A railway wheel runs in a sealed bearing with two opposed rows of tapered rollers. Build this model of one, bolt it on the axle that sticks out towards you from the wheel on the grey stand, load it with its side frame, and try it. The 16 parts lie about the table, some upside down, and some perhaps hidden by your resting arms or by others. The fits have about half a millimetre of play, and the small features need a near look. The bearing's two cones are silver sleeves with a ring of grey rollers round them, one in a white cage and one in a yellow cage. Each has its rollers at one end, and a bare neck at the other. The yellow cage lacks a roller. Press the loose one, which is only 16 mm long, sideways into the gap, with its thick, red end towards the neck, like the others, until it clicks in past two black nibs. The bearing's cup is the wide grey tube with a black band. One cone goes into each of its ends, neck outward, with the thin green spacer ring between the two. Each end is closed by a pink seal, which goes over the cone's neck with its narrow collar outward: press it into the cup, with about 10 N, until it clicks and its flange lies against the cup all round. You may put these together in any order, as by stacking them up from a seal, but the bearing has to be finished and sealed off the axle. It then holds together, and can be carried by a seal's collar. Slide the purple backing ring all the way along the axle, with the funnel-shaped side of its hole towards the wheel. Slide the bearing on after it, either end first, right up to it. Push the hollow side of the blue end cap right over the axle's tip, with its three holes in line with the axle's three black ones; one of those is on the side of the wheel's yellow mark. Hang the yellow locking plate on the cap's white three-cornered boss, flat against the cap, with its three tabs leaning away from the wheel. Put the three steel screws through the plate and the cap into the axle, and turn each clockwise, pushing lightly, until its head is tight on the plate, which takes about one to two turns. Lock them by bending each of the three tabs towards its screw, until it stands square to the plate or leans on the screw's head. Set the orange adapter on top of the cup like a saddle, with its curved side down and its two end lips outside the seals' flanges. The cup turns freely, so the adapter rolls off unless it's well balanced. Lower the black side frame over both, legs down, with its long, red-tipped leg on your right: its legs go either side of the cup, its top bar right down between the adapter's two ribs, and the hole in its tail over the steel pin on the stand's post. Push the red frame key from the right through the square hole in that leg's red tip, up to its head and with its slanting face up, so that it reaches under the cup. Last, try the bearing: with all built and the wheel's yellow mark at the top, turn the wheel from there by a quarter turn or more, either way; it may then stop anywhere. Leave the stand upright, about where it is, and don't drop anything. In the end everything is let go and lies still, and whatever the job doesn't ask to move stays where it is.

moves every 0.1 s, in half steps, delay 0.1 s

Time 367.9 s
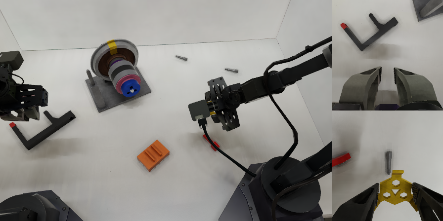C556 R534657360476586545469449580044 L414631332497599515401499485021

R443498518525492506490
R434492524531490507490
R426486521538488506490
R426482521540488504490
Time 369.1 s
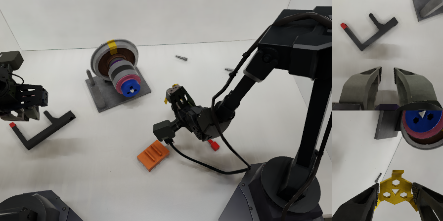C556 R503647365460539583457412520044 L414631332497599515401499485021

R420492510542494500490
R423500513536496501490
R432506510530496503490
R454504507518498503490
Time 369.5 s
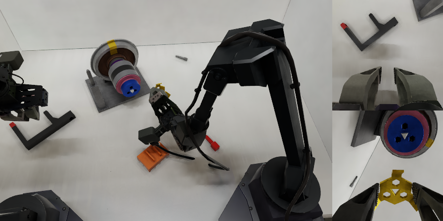C556 R491646366457519588455411497044 L414631332497599515401499485021

R461504502516498502490
R464504501516498502490
R464506497516496504490
R468506497514498504490
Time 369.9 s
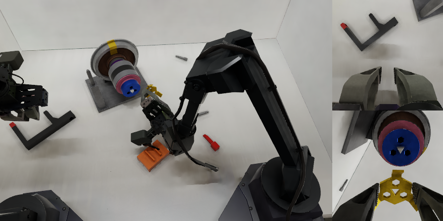C556 R485647366456510589455412488044 L414631332497599515401499485021

R472502500512498504490
R474500498512498504490
R476502498510498503490
R476502496510498503490
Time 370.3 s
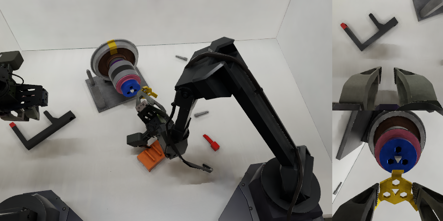C556 R481649366456504589455413482044 L414631332497599515401499485021

R474500496512498504490
R483500495508498503490
R488498496503498505490
R492496499
